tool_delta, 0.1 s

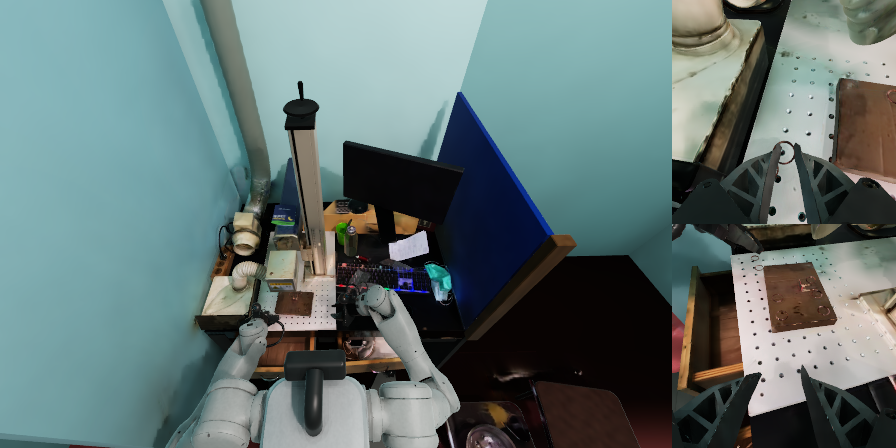R -39 1079 474, -68 71 18, 25 -1 97, 40. L -338 1128 494, -15 72 68, 98 3 18, 17. Camera 1163, -2 76 66, 100 2 0

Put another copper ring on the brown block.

R500500500500500500501 L505501497500502501496
